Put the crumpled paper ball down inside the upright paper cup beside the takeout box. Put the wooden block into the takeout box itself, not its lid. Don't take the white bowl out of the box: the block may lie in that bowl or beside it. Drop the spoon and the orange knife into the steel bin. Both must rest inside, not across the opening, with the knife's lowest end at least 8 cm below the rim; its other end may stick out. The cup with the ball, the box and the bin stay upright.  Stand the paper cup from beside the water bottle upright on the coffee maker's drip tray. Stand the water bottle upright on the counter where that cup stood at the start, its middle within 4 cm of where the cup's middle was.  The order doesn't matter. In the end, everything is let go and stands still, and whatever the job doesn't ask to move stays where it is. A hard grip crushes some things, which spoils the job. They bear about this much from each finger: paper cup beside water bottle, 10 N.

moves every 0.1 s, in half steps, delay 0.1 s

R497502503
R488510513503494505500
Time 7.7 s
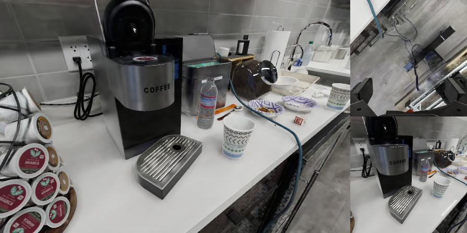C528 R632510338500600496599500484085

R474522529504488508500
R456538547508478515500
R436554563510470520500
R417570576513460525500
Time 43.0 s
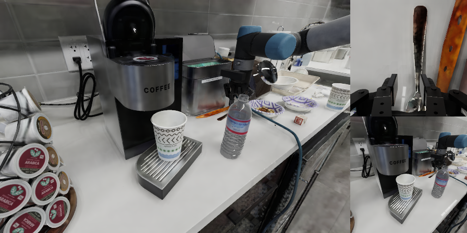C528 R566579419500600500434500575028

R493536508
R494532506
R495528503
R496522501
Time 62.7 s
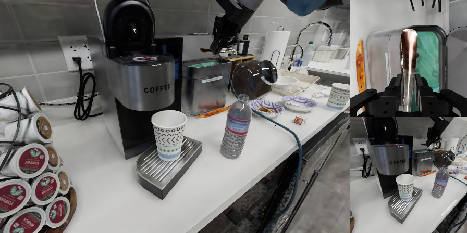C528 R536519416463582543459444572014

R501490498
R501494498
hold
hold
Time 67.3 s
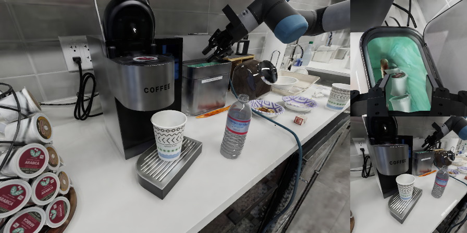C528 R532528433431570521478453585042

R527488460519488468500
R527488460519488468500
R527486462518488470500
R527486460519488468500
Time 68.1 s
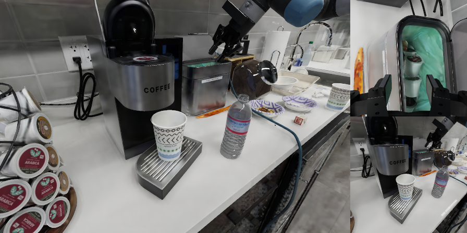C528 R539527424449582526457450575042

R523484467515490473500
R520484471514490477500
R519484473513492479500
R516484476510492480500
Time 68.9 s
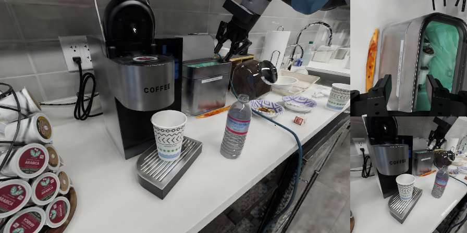C528 R543525418464588532443452567042

R509486484507496490500
R512478483509494484500
R512470481514492477500
R515466480514490475500
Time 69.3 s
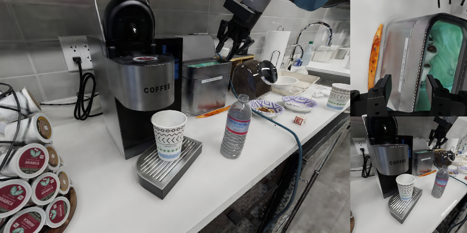C528 R545524416468589534439454564042

R511468485510492480500
R507474490508494488500
R504480493504498493500
R501484496
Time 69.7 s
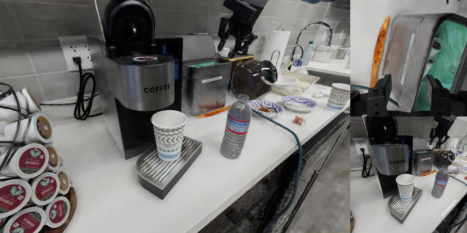C528 R546521414475590537433457560042

R501486498
R498486499
R498488499
R498490499
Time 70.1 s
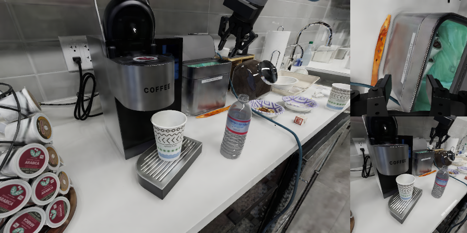C528 R546521414476590537432457560042

R500494500
hold
hold
hold
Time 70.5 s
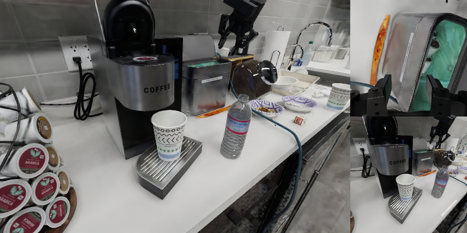C528 R546519414476590538432457560042

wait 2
R502522507504498495500
R511570525512490483500
R523638545522482463500
R542712560531474443500
R562766562537466424500
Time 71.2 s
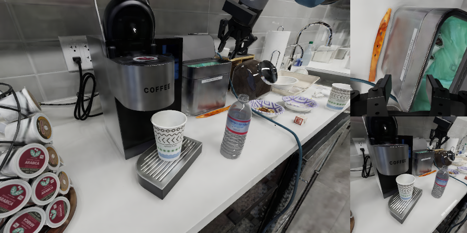C528 R548525417480589541428458555042

R554724547529472436500
R569732533529470428500
R577724514526472424500
R584710501524474426500
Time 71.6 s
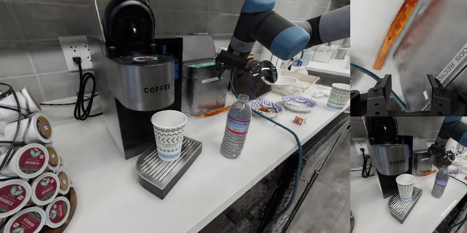C528 R554553423499585552412474540042

R574672492520478437500
R554620490512484456500
R535576490507490473500
R519546492503494484500
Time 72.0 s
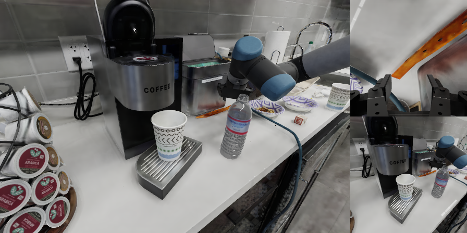C528 R563573424515578561405495530042

R510528495501498492500
R504520495
R501516496
R501514496
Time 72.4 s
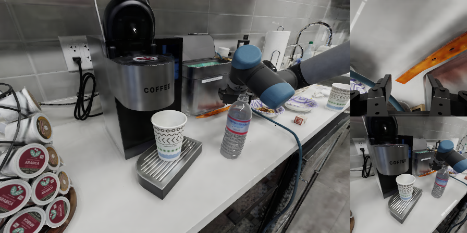C528 R565576423518577562404499529042

R501510498
R501506498
hold
hold
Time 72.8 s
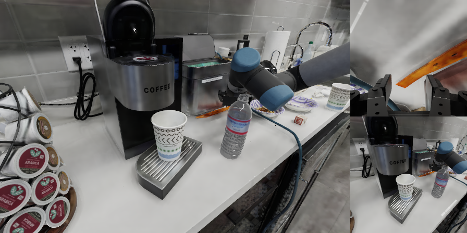C528 R565578423518577561404500529042

hold
R499496502
R499496502
R499496502
R499496502
R499496502
R499496502
R496498511503500499500
R495500523507500498500
R493504534509500497500
R494510540511500497500
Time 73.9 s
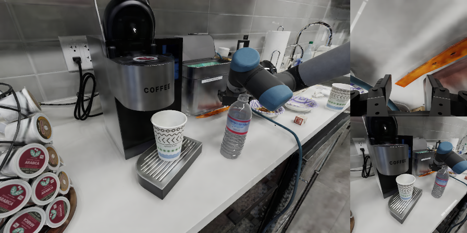C528 R564578424518576562404500529042

R492514544512500495500
R492520544512500495500
R495526541512500495500
R497530537512500495500
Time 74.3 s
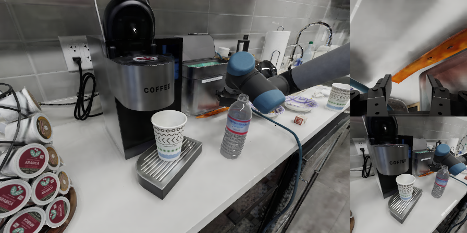C528 R563579428519573566404500529042

R497532528509500497500
R500532521505500497500
R500528513
R502524507
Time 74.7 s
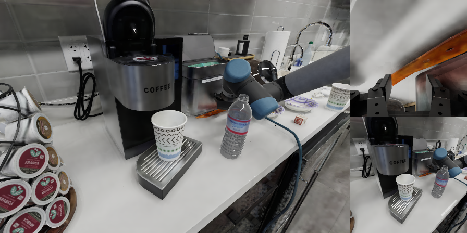C528 R563582432520570568404500529042

R501518504
R501514503
R502510492491512503500
R501508484479522506500
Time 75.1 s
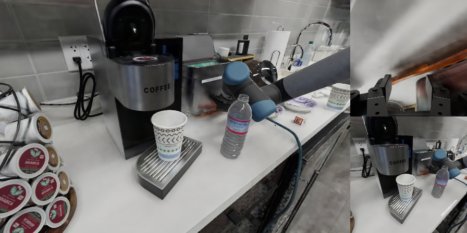C528 R562584432520570568404500529042

R503508472469532511500
R501504463464540516500
R502504454460542519500
R503504451458544520500
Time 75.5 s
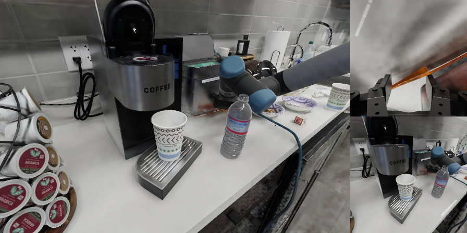C528 R563585430524578558408499540042

R503504451457546522500
R503504451459546525500
R502504454460546527500
R501504456461546530500
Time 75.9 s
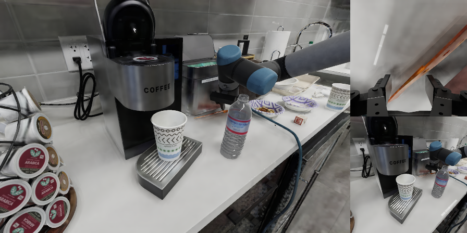C528 R563585425526588539417499556042

R500504460463546530500
R498502466464546533500
R497502470466546533500
R497502476468546536500
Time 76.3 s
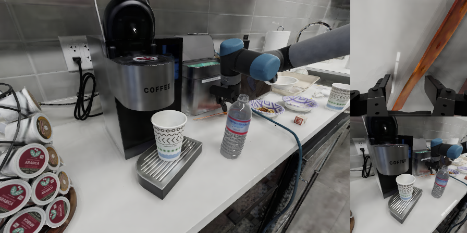C528 R563586420519596520430499571042

R495502482469546536500
R494502486471546539500
R495498490480534529460
R496496492487524521460
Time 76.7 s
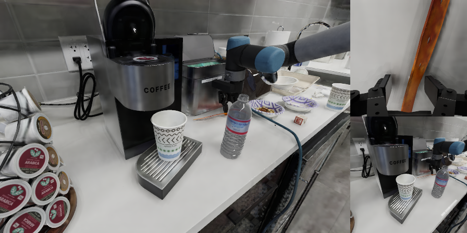C528 R562587417507600505444500583042

R497496495492514512460
R501496496496506505490
R501500496497502503471
R503496497497500501482
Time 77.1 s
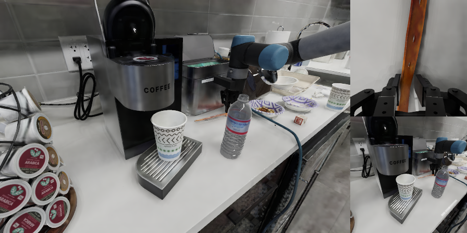C528 R561585417500600501451499587015

R506490494498500499489
R506482495498500499490
R496482486498500499490
R488482479498500499490
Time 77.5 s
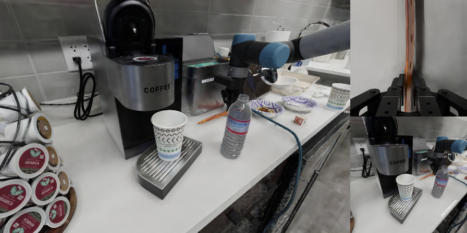C528 R562584417500600500451500587010

R481486473
R474486469
R472488468
R474490469
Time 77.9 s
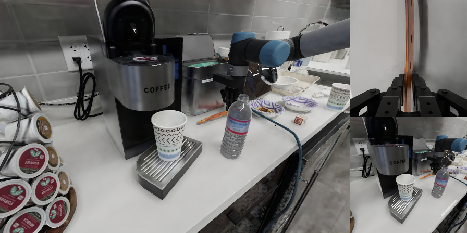C528 R560583414500600499451501587010

R476492469
R477492472
R479492472
R481492475
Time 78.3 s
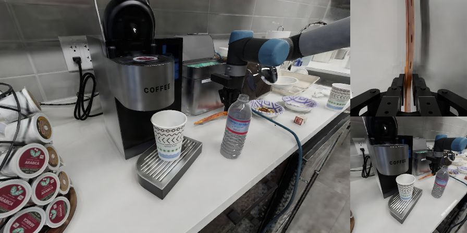C528 R557582411500600500451500587010

R484492478
R485492481
R487494481
R488494484
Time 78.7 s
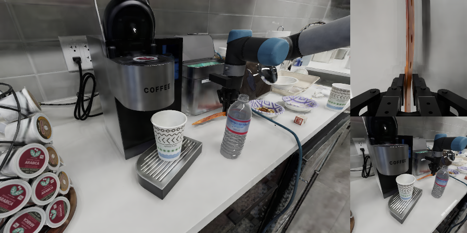C528 R555581409500600500451500587010

R490494484
R490494486
R492494487
R491494489
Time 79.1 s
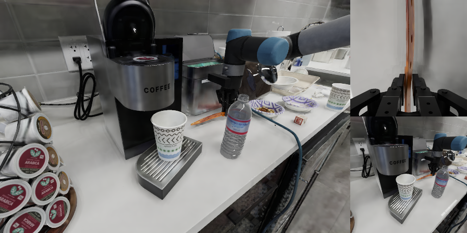C528 R554581408500600500451500587010

R491494489
R492492491
R492492491
R492492493
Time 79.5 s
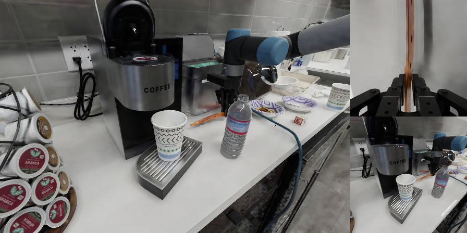C528 R553580406500600499451501587009

R492490493
R492490493
R492490493
R492490493
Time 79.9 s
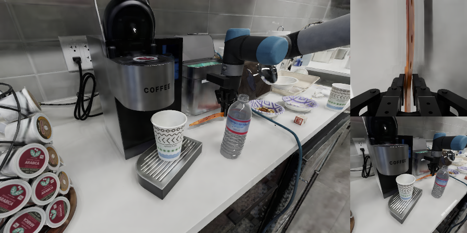C528 R552580406500600499451501587009

R492490493
R493490496
R493490496
R493492496
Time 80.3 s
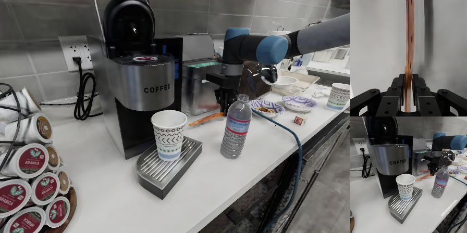C528 R551580405500600499451501587009

R495492496
R495492496
R496494499
R496494499
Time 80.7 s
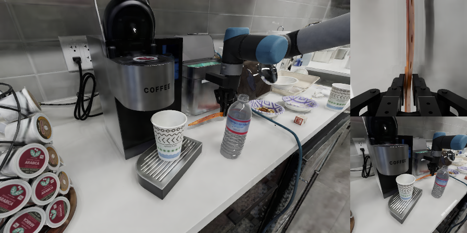C528 R551579405500600499451501587009

R498494499
R498496499
hold
hold
hold
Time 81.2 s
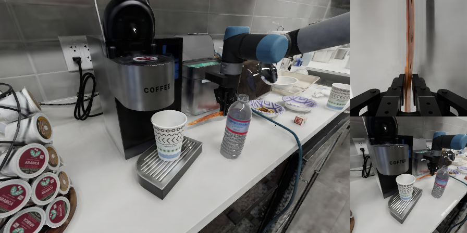C528 R551578405500600500451500587009

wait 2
R496480511506500506491
R484422537521500519491
R469340570543498537491
R464254593563496554491
R471284579554496547491
R478242577561494551491
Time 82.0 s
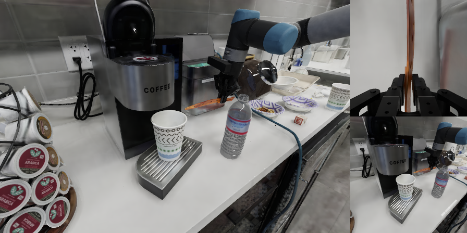C528 R547563412487598514452481586009

R486238563563494547491
R494294544549496537491
R499328531541496530491
R503390518526498519491
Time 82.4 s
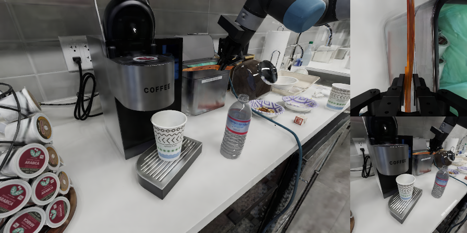C528 R544533420468587537456452576009

R503436509515498511491
R505468506509500505491
R503488503
R503498503
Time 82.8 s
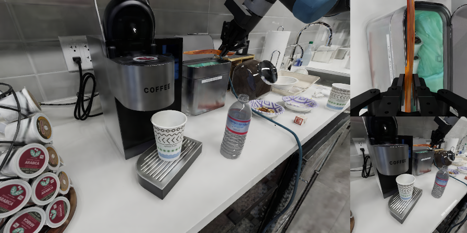C528 R544522421463582544459443571009

R503502503
R504504501
R504504501
R502504501
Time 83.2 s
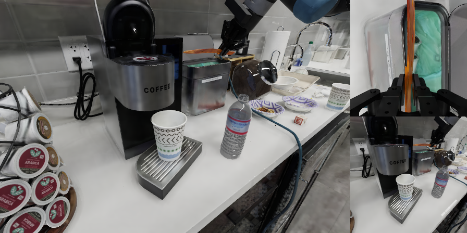C528 R545522421463581544459443571009

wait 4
R496502511497500503491
R493502523494498506491
R491504535491498510491
R489508543488498513491
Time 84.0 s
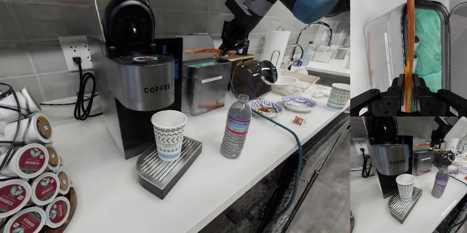C528 R545522422462581544460443571009

R488510544486500512491
R485510546485500514491
R485512548485500514491
R485512548485500514491
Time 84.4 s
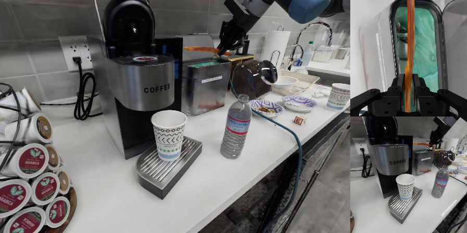C528 R543522427458581540462444574009

R485512548485500514491
R485512548487498515491
R485512548478498522491
R485512546471496533491
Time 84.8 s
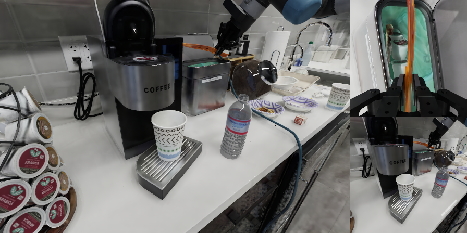C528 R542523433453581535466447577009

R486512544462494540491
R487514542458494545491
R491516541455494549491
R494520540453494550491
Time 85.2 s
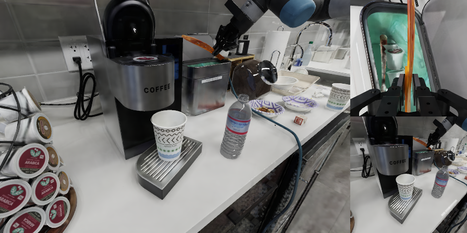C528 R540524438440577523472453583009

R499524537452494552491
R504528533452492552491
R505522525462494540540
R503516516474496528540
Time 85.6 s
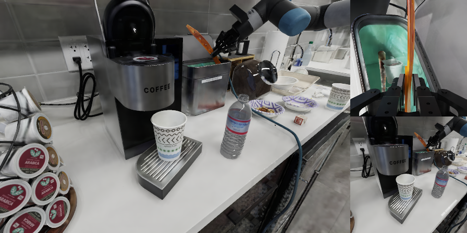C528 R540527442425565507478464591009

R501512511484498516540
R500508506491500508540
R499506504497500503538
R499506502497500501524
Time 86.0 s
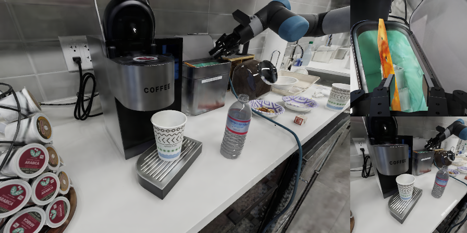C528 R541528444419559502480470593041

R499506502497500501510
R499504502500500500509
hold
hold
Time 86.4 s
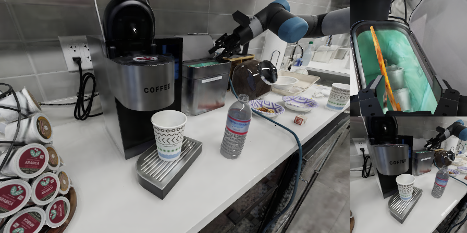C528 R540528444419558501480471593058

hold
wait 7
R505494491500508500500
R511490485500514500500
R517486480499520502500
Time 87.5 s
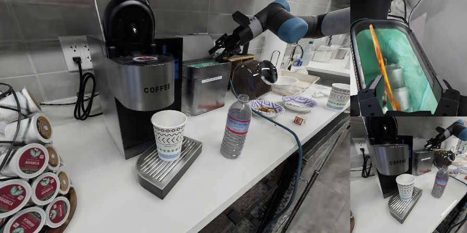C528 R541529444419559502481470593058

R519484479499524502500
R522478478499528502500
R524474476500532500500
R525470474500534500500
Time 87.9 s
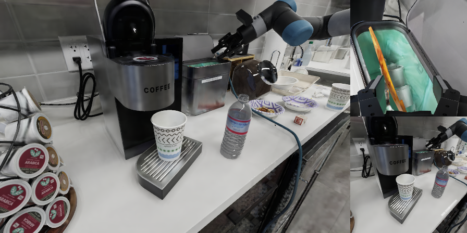C528 R543527442419558509490470595058

R522464478500536500500
R519460481500536500500
R516456484500536500500
R512464489500528500500
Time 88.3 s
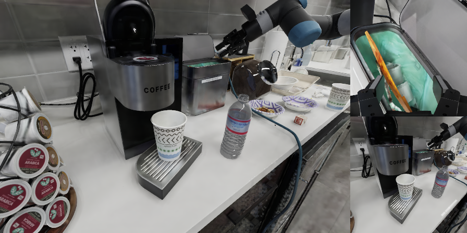C528 R545524439422559521503470595058

R509474492500518500500
R506484494499510502500
R504490495
R501494496
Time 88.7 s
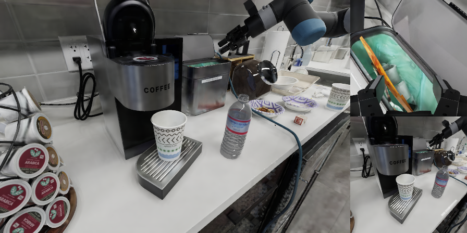C528 R546520438424559528512470595058

R501496498
hold
hold
hold
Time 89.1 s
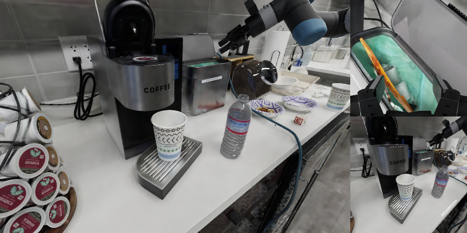C528 R546520438424558529513470595058

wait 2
R511508499497504497500
R542528499489516494500
R592560496476534488500
R650598485462554482500
R706634467448574477500
